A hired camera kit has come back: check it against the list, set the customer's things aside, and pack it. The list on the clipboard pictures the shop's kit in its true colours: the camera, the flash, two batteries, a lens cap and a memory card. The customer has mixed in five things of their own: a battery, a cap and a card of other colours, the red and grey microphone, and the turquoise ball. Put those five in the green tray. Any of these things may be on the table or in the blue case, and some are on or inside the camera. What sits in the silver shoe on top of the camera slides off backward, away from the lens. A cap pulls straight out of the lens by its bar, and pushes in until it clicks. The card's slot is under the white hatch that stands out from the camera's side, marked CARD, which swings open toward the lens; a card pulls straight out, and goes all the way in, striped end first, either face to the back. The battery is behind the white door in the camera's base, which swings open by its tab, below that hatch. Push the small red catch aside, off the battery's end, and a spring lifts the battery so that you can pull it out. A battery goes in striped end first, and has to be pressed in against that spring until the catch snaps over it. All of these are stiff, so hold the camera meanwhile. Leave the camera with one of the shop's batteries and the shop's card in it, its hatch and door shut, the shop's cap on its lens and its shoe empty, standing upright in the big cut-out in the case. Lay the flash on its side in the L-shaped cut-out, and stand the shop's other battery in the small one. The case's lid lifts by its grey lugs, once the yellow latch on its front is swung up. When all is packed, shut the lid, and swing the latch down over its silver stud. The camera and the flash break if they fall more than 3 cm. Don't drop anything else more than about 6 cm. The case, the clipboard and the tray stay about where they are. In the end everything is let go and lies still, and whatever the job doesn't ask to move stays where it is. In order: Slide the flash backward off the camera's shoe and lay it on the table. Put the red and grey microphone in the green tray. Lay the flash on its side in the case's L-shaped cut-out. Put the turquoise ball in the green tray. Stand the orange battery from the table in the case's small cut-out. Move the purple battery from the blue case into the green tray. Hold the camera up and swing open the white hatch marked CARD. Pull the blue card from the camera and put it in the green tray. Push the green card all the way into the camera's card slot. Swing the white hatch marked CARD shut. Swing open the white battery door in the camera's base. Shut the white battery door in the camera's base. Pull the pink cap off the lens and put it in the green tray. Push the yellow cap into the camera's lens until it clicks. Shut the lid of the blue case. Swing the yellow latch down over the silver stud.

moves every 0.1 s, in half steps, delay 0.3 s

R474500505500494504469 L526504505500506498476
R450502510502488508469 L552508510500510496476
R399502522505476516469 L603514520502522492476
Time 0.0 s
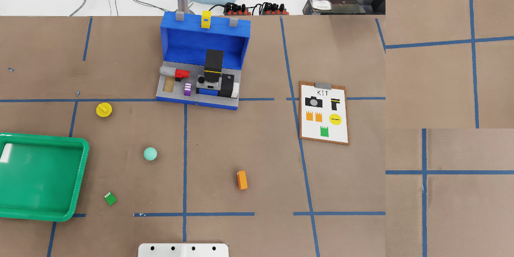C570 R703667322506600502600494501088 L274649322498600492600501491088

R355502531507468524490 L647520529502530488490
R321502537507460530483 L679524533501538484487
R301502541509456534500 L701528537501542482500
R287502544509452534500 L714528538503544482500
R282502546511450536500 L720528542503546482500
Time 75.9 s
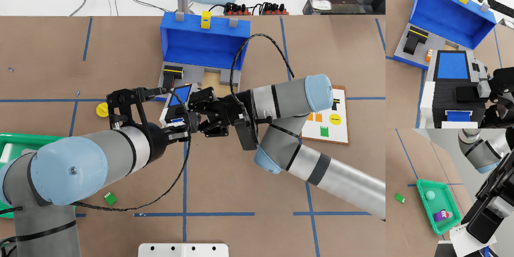C570 R486646309407536495465417543061 L487641301537580547591458499040

R506516490408540501490
R506514490414538501490
R504512488418536501490
R504512488428532501490
R504510490434528500490
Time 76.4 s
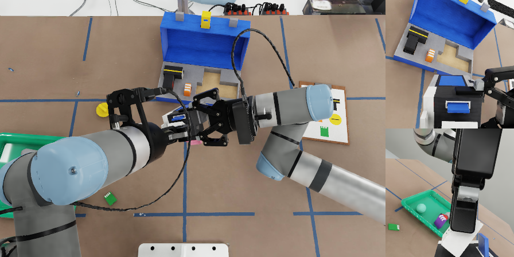C570 R487648308406534498480447582061 L487641301537580547591458499040

R502508492454520500490
R502506494470514501490
R502504496482508501490
R502504498492504500490
hold
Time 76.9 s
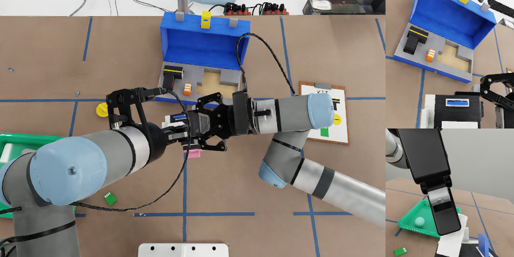C570 R487649307406533501494480598061 L487641301537580547591458499040

hold
hold
hold
L500502500498500502514
L500502500498500502513
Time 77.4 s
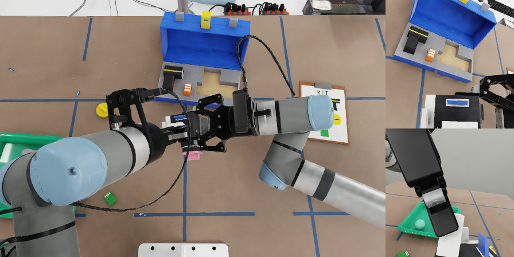C570 R488650306406533502496485599061 L487641300537580547591458499040

L500502500498500502513
L500502500500500500513
L500502502500500500513
L502498504
L502498502
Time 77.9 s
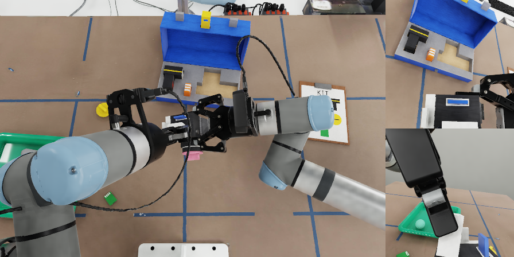C570 R488650306406533502496485599061 L487641300537581546591459499046

L502498502
L502498502
L502498502
L502496502
L502498502
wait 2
L494482492
L485464483
L482456501476510501500
L481454521452522500500
L486460549430532501500
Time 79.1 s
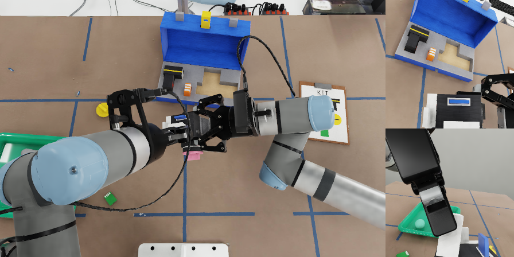C570 R488650306406533502497485599061 L486641300537581546591459499053

L491466570414538501500
L493472568420536499500
L494474564430530499500
L496476546452520498500
L499480530470512497500
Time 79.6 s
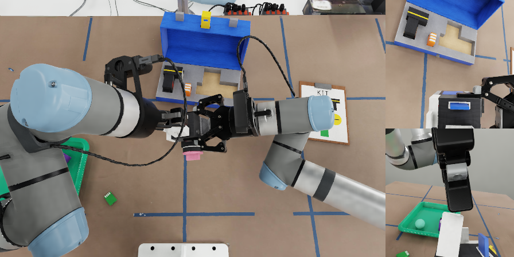C570 R488650306406533502497485599061 L484637304540590520592460499053

L501486518484506499500
L500490510492504498500
L500494504
L502496502
L502496502
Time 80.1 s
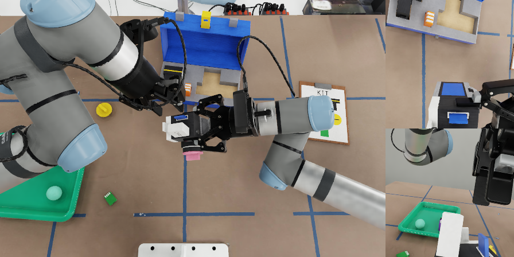C570 R488650306406533502497485599061 L484634310541591494591459499053

L502496502
L502496502
L502496502
L502496502
L502496502
L502496500
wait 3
